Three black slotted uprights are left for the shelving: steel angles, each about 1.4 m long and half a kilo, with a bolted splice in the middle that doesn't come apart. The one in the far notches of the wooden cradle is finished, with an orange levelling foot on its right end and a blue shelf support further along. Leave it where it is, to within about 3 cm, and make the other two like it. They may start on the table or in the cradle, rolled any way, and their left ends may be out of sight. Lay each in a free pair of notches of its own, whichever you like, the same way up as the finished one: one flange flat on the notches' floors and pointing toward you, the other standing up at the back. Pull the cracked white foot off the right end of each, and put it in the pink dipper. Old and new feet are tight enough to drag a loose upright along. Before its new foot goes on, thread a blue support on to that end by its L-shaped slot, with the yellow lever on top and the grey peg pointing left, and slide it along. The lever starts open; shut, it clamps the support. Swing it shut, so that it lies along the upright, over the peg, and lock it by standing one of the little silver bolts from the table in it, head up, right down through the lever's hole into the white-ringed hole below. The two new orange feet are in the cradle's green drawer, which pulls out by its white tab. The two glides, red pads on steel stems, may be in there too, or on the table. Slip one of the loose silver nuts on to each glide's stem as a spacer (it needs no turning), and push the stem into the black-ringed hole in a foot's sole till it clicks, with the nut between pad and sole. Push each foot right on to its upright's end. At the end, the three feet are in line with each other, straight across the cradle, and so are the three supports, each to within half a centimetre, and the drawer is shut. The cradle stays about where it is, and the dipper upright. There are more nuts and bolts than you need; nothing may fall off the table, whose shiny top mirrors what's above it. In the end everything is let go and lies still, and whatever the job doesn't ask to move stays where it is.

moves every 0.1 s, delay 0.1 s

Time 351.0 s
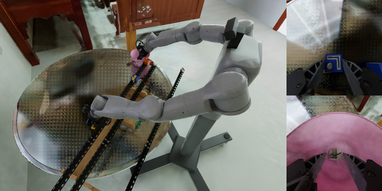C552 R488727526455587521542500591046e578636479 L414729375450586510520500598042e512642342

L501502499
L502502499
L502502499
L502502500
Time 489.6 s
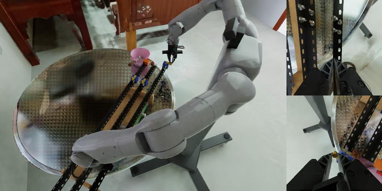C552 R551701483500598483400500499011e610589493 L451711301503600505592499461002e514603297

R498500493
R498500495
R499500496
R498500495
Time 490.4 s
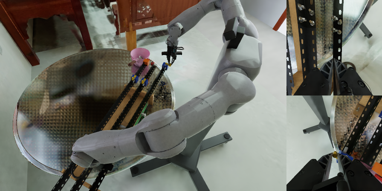C552 R550701480500598483400500499011e609588493 L451711301503600505592499461002e514603297

R499500498
hold
hold
hold
R494500486
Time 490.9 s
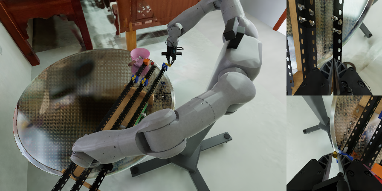C552 R549701479501598482400500498011e607588493 L451711301503600505592499461002e514603297

R487500473499500500490
R484500465
R484501466499500500490
R484500466
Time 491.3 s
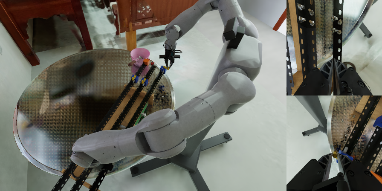C552 R545701469500598481400500500011e602588492 L451711301503600505592499461002e514603297

R485500467
R485500466500500501490
R484501466
R491501479
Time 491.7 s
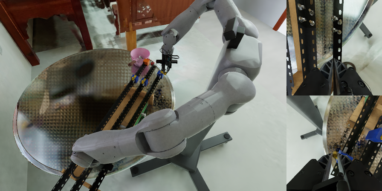C552 R538701455499598481400500502011e593587489 L451711301503600505592499461002e514603297

R491500479
R487500473499500500490
R484500466
R485501469500500500490
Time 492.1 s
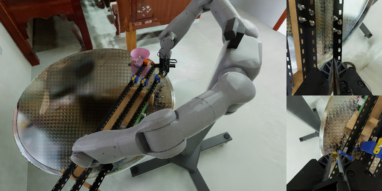C552 R533701445499598480400499502011e586588487 L451711301503600505592499461002e514603297

R491501480
R493501483
R492500483
R492500483499500500490
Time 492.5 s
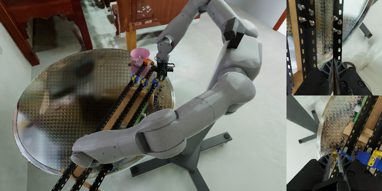C552 R529701436499598480400499502011e579589483 L451711301503600505592499461002e514603297

R493500487
R496501493
R496500494500506500490
R495500494500511500490
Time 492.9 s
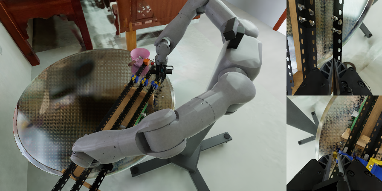C552 R527701431499598479400499504011e576590482 L451711301503600505592499461002e514603297

R496500494500509501490
R497500496500510500490
R496500497500513500490
R497500498500511500490
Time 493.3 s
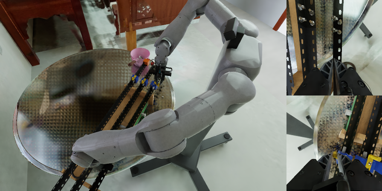C552 R525702429495598480402499520011e576592482 L451711301503600505592499461002e514603297

R497500498499511500490
R496500498499513500490
R497500498500511500490
R499500498500505500490
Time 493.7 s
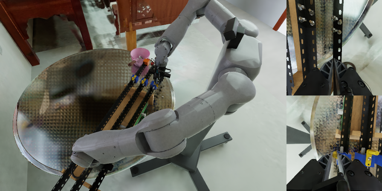C552 R523702429492598481407499537011e577594483 L451711301503600505592499461002e514603297

hold
hold
hold
R499500500500503500490
R498500500500506500490
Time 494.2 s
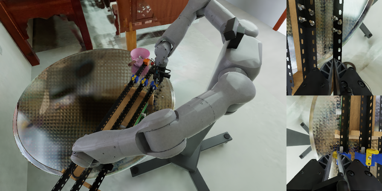C552 R523702428491598482409499540011e577595484 L451711301503600505592499461002e514603297

R498500500500507500490
R498500500500507500490
R498500500500507500490
R498500500500507500490e498495498
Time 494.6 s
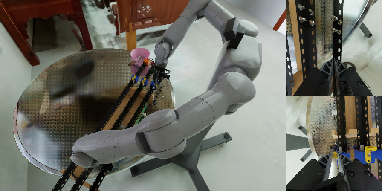C552 R522702428489598483413499550011e578597484 L451711301503600505592499461002e514603297

R497500499500507500491e496493496
R497500500501506500490
R496500500500510500490
R495500500500514500490
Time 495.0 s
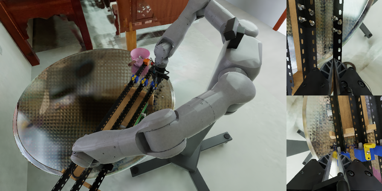C552 R521702428487598484420499559011e577596484 L451711301503600505592499461002e514603297

R494500500500517501490e497498498
R493500500500518501490e494494495
R493500501501517500490
R493500502501518500490
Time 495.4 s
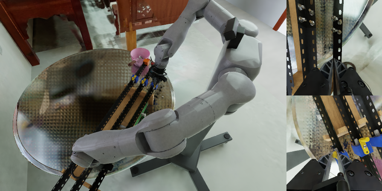C552 R518702428483598488438499578011e576597483 L451711301503600505592499461002e514603297

R495500501500510500490
R496500501500508500490e495493495
R494500502500512500490e493491494
R494500503501511501490
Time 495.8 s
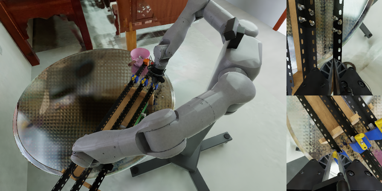C552 R517702428482598491453500588011e575597482 L451711301503600505592499461002e514603297

R494500503501512501490
R495500503500513500491
R495500502500511500490
R496500502501506501490
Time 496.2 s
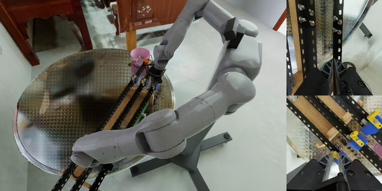C552 R515702429481598494470500595011e573596481 L451711301503600505592499461002e514603297

R497500502
R498500501500500500514
R498500501500500500514
R498500502500500501511
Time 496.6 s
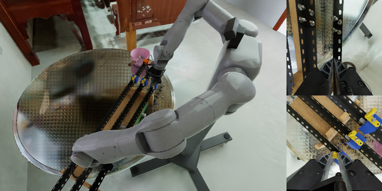C552 R514702429480598495473499596018e573596481 L451711301503600505592499461002e514603297

hold
hold
hold
hold
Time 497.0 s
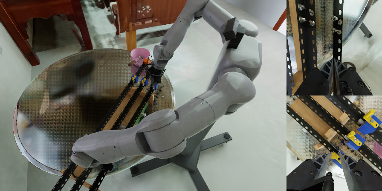C552 R514701430480598495473499596024e573596481 L451711301503600505592499461002e514603297

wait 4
R502481500501499499500
R503462500501498499500
R500470501503491502500
R502490501505485502500
R507502499505482499500
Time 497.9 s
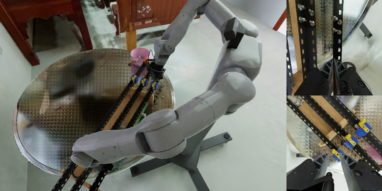C552 R515693430480598496464496593024e576591481 L451711301503600505592499461002e514603297

R507504500506482499500e494488491
R508505500506483499500e492484489
R507503500507482500500
R507503500506482499500
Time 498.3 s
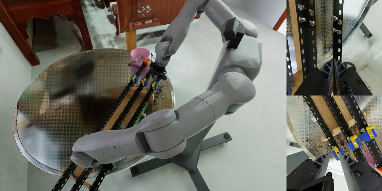C552 R518694430481598499441490580024e574587479 L451711301503600505592499461002e514603297

R508504499506482499500
R507505500506482499500e490480483
R508505500506482499500e488476479
R505504503507481500500
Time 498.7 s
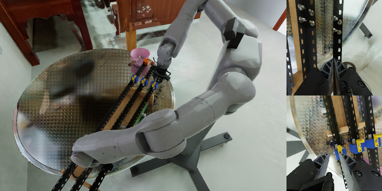C552 R522697429482598501422485561024e571584475 L451711301503600505592499461002e514603297

R506506500506482499500
R507508500506482499500
R507509500506482499500e488489481
R507510500506482498500e488490479
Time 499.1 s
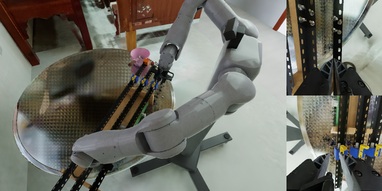C552 R524700429482598505409482537024e568579470 L451711301503600505592499461002e514603297

R506509501506481499500
R507511500506482499500
R508512500506483498500
R508514499506482497500
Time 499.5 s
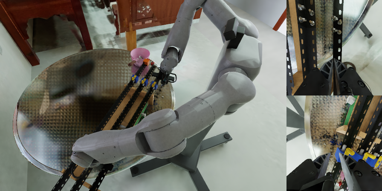C552 R527704430482598508402481510024e563577463 L451711301503600505592499461002e514603297

R508515500506482497500
R506515500506482498500
R506516500506482498500
R507517500506482497500
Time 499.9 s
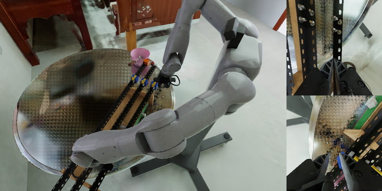C552 R530710429482598511403485483024e558578455 L451711301503600505592499461002e514603297

R507518500506482497500
R506518500506482497500
R507518499506482497500
R504511500503490499500
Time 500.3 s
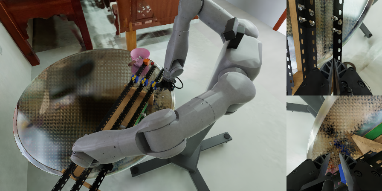C552 R533717429483597515410491457024e553581447 L451711301503600505592499461002e514603297

R504510500503491499500
R502510500504489499500
R503511498503489498500
R501506499502494499500
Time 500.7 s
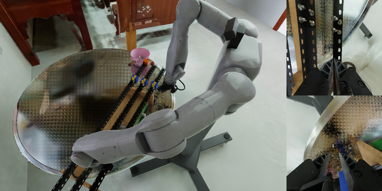C552 R534721429483597516418495443024e550584442 L451711301503600505592499461002e514603297

R501505500502495500500
R500506501502494500500e498507500
R501506501502494499500e498507502
R500505500502496499500
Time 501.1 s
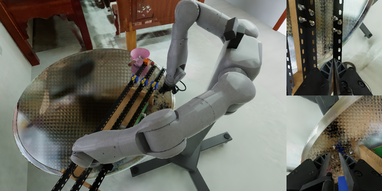C552 R536723429483597517423498436024e549586440 L451711301503600505592499461002e514603297

R500504499501496500500
R500505500501495500500
R500504500502495500500
R499502499
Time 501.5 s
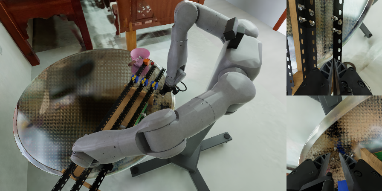C552 R536725429483597518427500431024e548588439 L451711301503600505592499461002e514603297

Re500503506
R498500501e501503508
R498500499
R497500499
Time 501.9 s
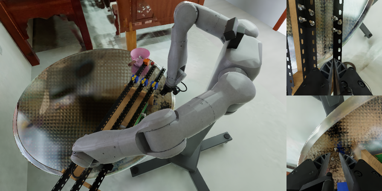C552 R537726429483597519429501430024e548589440 L451711301503600505592499461002e514603297

R497500499
R497500499
R497499499
R497499499
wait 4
R499506500500504500500
R499512500500508500500
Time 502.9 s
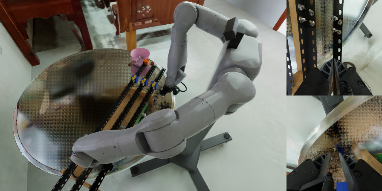C552 R536726429482597519428500431024e548589440 L451711301503600505592499461002e514603297

R501513499499508500500
R501511499499506500500
R501507499500503500500
R500506499
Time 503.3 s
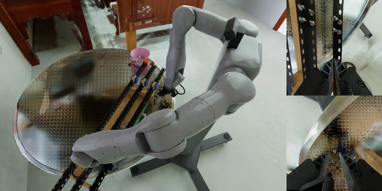C552 R535730429484597520422500438024e547594441 L451711301503600505592499461002e514603297

R500506499e500508507
R500506501e501508508
R501506501
R501506501
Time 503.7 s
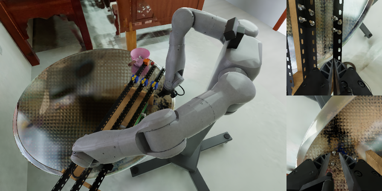C552 R535732429483596521422500438024e547596443 L451711301503600505592499461002e514603297

R501506501
R501504501
R501502500
hold
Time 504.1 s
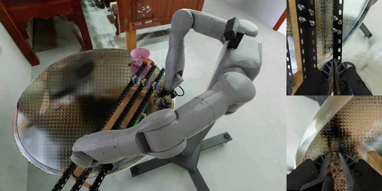C552 R535733430484596521422500438024e547598443 L451711301503600505592499461002e514603297

R501501500499500500476
R501501501499500500476
R501500501500500499490
R502500501500500499491
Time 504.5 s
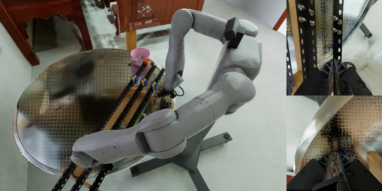C552 R535734429483597520422499438011e547598443 L451711301503600505592499461002e514603297

R501500501500500500491
hold
hold
hold
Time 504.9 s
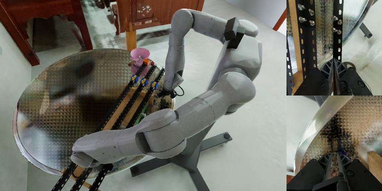C552 R535734430483597520422499438011e547597444 L451711301503600505592499461002e514603297

hold
R501486501499501499491
R501472501
R496468500493504501491
R494472499487507502491
R492474503484510501491
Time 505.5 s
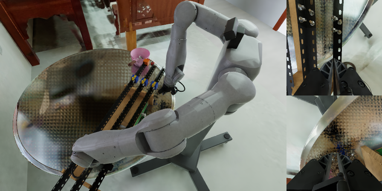C552 R535725429485598514420496440011e551589448 L451711301503600505592499461002e514603297

R492474503483510501491
R491474504483510502491
R493475504483510502491
R492476504483510501491
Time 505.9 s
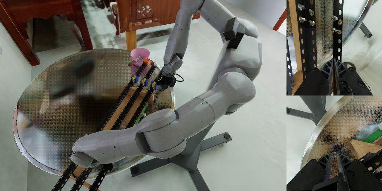C552 R533715430484598491413482454011e561581462 L451711301503600505592499461002e514603297

R492477504483510501491
R491479505483511501491
R491480505483511500491
R490482505484511499491
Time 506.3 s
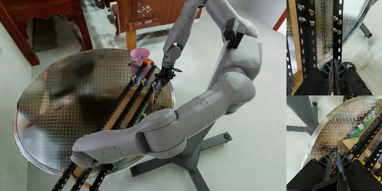C552 R531706430482593469408473472011e572579474 L451711301503600505592499461002e514603297

R490484505484511499491
R490487505484511499491
R491490505484511498491
R491492504484511497491
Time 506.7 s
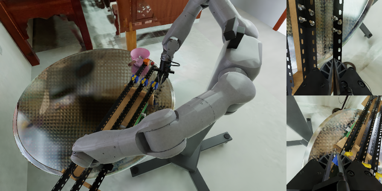C552 R527700431478584451405471493011e580581481 L451711301503600505592499461002e514603297

R491493504484511497491
R490495504484510497491
R490497504484510496491
R490499503485510495491
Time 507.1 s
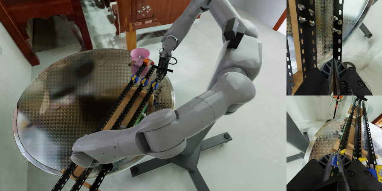C552 R524697432474572436404477513011e584588486 L451711301503600505592499461002e514603297

R491500503485510495491
R492500503486509496491
R493500503488508497491
R493500502490507497491
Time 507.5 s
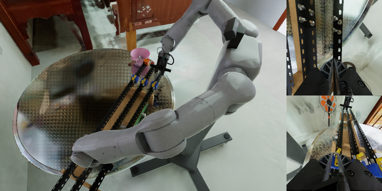C552 R521697432469560426405488530011e585595488 L451711301503600505592499461002e514603297

R494500502491506497491
R494500502491505498491
R494499502491505498491
R496500501492505498491
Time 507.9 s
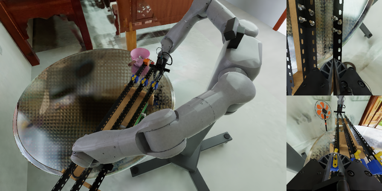C552 R518696433465551421408497539011e585600489 L451711301503600505592499461002e514603297

R498500500496502499491
hold
R498498500
R498499500
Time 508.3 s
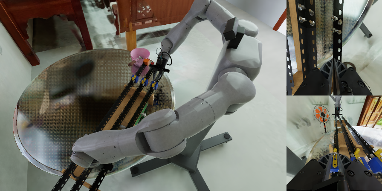C552 R518697433464548420409501542011e585603489 L451711301503600505592499461002e514603297

R498499500
R498499500
R498498499
R498498499
R499498499
R499498499
R499498499
R499499499
R499499499
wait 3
R499501499
R499504500
R499505501
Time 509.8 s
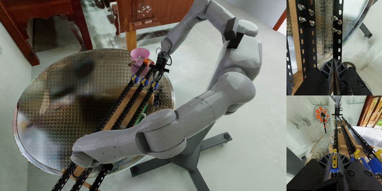C552 R518697433464547420409500542011e585603489 L451711301503600505592499461002e514603297

R500505501
R499505500
R499505500
R499503500
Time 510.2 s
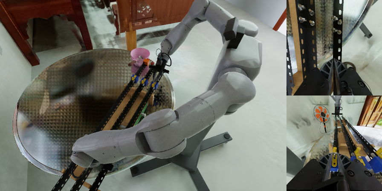C552 R517699433464547420409500541011e584604489 L451711301503600505592499461002e514603297

hold
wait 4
R500501500
R501502500
R501503500
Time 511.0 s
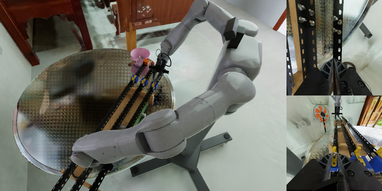C552 R517699433463547420409500542011e584605489 L451711301503600505592499461002e514603297

R501503500
R500503500
R500502499
R500503499
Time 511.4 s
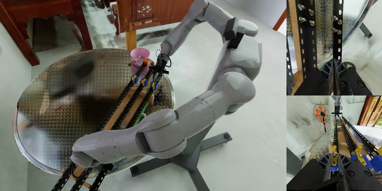C552 R517700433463547420409500542011e584606489 L451711301503600505592499461002e514603297

R500503499
R500504500
R501505500
R501505501
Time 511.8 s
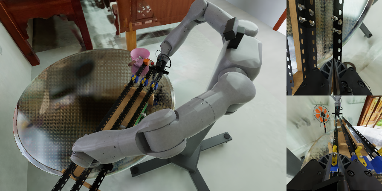C552 R517701433463546419409500541011e583606488 L451711301503600505592499461002e514603297

R501504501
R501504501
R502504501
R502504501
R501504501
R501504501
R502504501
R502504501
R501504501
R501504501
R502504501
R502504501
R501501501
R501498501
R502497502
